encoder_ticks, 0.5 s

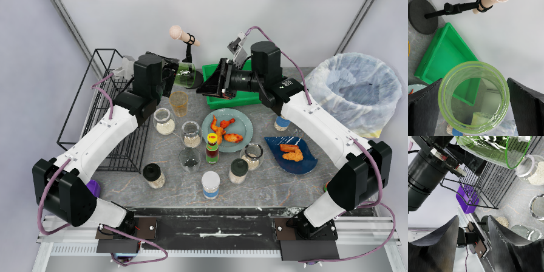R joints 29 95 88 -12 -37 46, 343 32 337, 36 90 -26, 42 -40 -81, 36. L joints -25 85 76 -12 -23 -77, 445 139 314, 94 0 -34, 31 -37 88, 74. Camera -115 15 860, 50 3 -87, 1 -100 -3
2381,3124,3044,1909,1625,2571,36,1765,3020,2908,1914,1785,1170,74

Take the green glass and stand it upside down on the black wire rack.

2511,3189,3148,1632,1767,2332,36,1810,3154,3177,1616,1607,1274,33
